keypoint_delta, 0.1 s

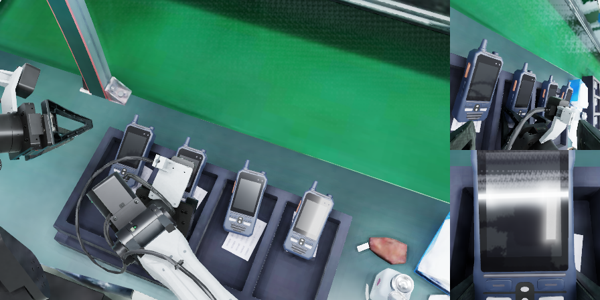R -88 883 304, 22 77 60, 94 -1 -34, 54. L -240 719 362, 76 55 33, 62 -78 -13, 74. Camera 949, 0 91 41, 100 0 0

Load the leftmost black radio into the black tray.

R504504502522502491484501503 L500500500503497500497504501
